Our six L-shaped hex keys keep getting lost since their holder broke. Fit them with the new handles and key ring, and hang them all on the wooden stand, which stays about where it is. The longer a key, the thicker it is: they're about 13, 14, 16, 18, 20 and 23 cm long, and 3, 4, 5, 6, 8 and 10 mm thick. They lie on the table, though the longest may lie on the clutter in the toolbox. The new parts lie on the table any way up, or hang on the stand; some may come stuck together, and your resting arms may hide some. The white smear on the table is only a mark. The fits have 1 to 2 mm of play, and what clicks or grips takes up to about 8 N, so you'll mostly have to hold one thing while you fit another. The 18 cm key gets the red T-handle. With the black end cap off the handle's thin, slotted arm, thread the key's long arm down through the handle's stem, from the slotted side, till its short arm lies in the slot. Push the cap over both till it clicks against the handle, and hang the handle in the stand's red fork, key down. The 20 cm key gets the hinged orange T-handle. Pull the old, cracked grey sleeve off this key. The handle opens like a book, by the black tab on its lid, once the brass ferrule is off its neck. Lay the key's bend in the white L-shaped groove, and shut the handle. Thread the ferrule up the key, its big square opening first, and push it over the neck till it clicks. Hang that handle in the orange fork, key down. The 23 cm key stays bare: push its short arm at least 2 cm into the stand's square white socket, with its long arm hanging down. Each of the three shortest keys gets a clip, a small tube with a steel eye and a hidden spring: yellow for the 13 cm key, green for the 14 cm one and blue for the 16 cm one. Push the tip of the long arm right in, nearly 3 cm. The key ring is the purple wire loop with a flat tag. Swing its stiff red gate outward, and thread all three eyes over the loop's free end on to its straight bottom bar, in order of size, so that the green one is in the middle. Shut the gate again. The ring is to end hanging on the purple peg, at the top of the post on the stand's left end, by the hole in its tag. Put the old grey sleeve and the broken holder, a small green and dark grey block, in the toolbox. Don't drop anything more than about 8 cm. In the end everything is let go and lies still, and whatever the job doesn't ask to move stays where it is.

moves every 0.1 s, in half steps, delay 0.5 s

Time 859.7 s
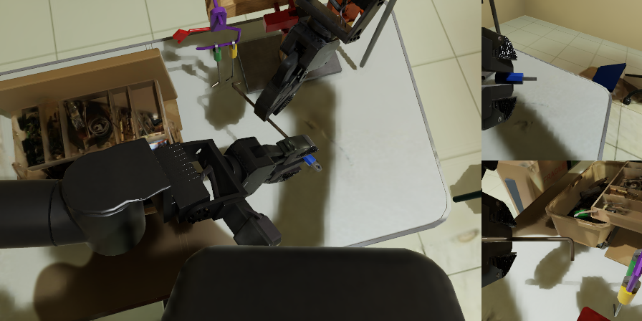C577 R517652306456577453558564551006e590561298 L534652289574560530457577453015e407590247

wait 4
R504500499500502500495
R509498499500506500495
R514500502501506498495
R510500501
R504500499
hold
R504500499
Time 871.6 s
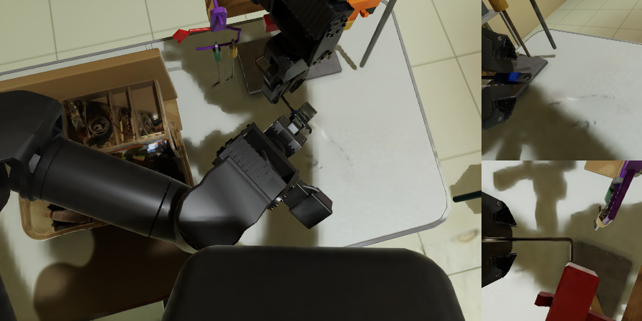C577 R525661321495600497582506557006e581548294 L533663310539572558439567458015e434592268

R499500502500500500516
R499500502500500500516
R500500500500500500514
R501502498500500500506
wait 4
R502488501 L496500501497496495490
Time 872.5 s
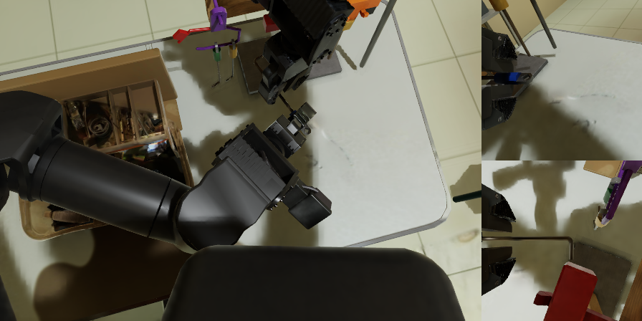C577 R525661321495600497582506557019e581548294 L533663310539572558439567458015e434592267

R502476501 L491500501497492491490
R501468503 L489500501495490488490
R499468504 L489500501494490486490
R499472504 L489500501495490488490
R488480505506500502526 L490500499495490490490
R477486505511500504526 L490498499494490487490
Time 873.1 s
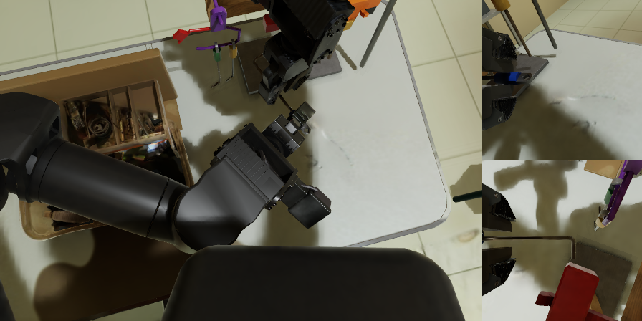C577 R525660320495600497582506557020e582547294 L532663310539571558441568457015e433593267

R472488504513500504521e516496497 L487500502494488486490
R472486502513502504509e516498497 L487500500494490486490
R475490498509502505500 L492500499495492490490
R477490499509500505500 L491500501495492490490
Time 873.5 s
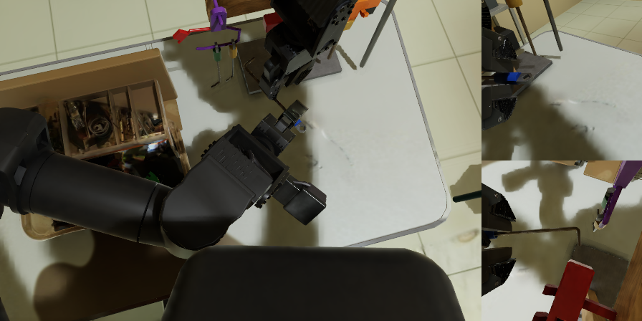C577 R525655321494600497582506557022e582545293 L530663310541570559450571451015e429598263

R475490505513502504500 L491498501495492488490
R472488504513504504500 L489500501495490488490
R470488501513504506500e513504500 L490500499495490488490
R472488502513502506500e516508503 L490500499494490487490
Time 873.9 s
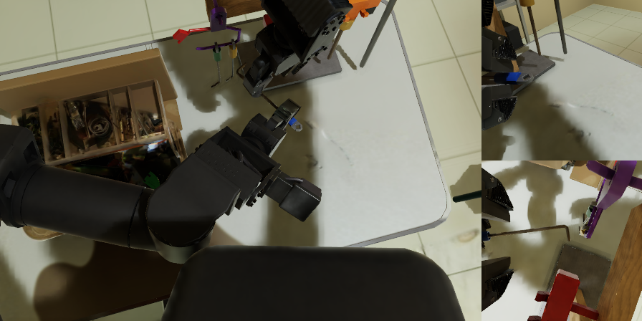C577 R520652322492599506582503557045e584543292 L528663311543568559460573445015e425602259

R475488500511504506500 L489500501494490487490
R475484500511506506500 L491500501495492488490
R475480505511506506500 L489500501495492490490
R477478505509504505500e511510504 L489500501495490490490
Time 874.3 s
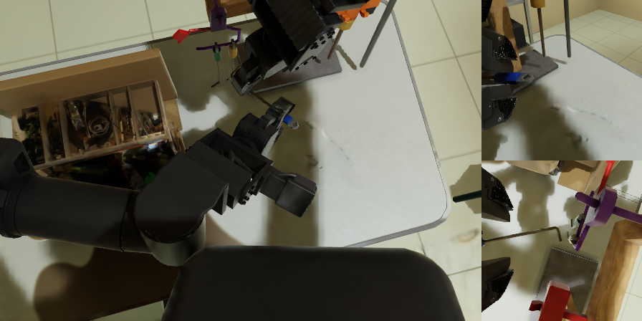C577 R515650323489598516584501555046e585542291 L526663311545567560469574441015e422606255

R477480505511504506500e513514506 L491498501495490488490
R479486502506504506500 L492500499497494491490
R481486500506504506500 L492500499497494491490
R483480507509508505500 L491500501495492490490
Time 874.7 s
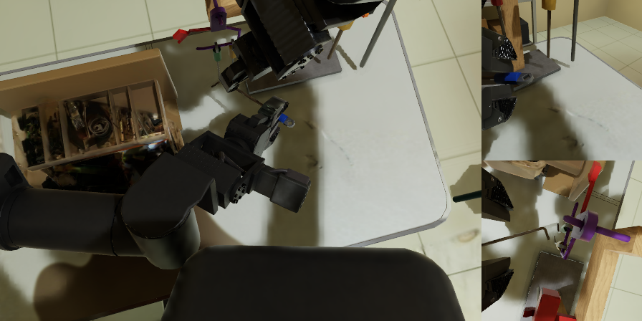C577 R510648324486596524586500552046e587543291 L524663311546565560479574436015e419610251

R483476507509508505500e511514506 L489500501495490490490
R481476508508506507500e513518506 L491498501495490488490
R479480506508508509500 L490500499495490488490
R487484502507506504500 L492500499496494492490
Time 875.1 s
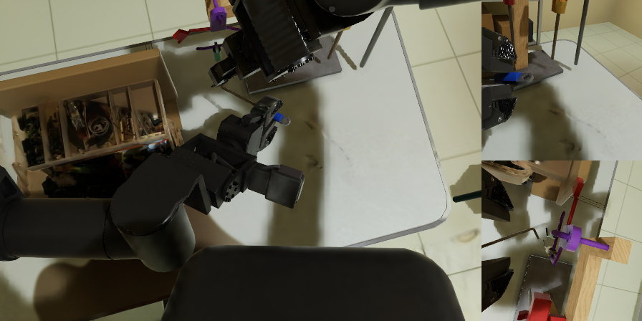C577 R505644326483594531587500549046e588544291 L522662311548564561487573433015e417613247

R490484505507506504500 L494500500496494492490
R490478512507508504500e511518506 L491500501495492488490
R491474514508508507500e515522507 L489500501495490488490
R489476513506508508500 L487500500495490488490
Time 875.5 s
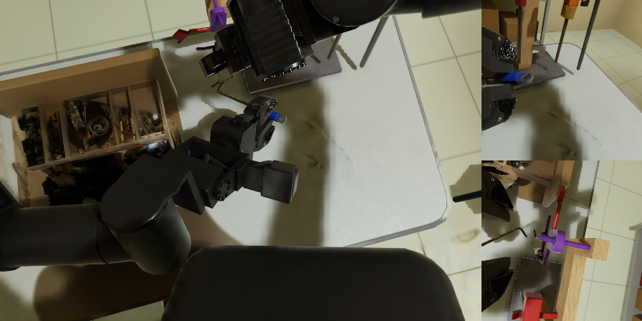C577 R502640328481591538590501544046e590545292 L520662312548562562497572430015e416617243

R490476512506510506500 L489500501495490488490
R494484506505506504500 L492502499496494492490
R496484507505506506500e509516505 L494500500496494492490
R498478514506508506500e513522506 L491498501495492490490
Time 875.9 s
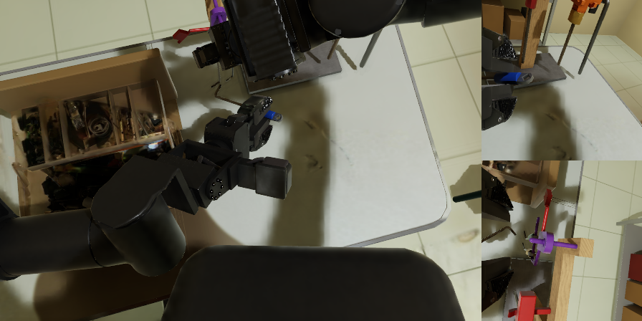C577 R500636330480588544592501539046e591546292 L518662312549560563506570429015e414619239

R495476515506510508500 L489500501495492488490
R496476513504510508500 L489498501495492488490
R499476516506510506500 L489500501495490490490
R498484512505508504500 L493500502496494492490
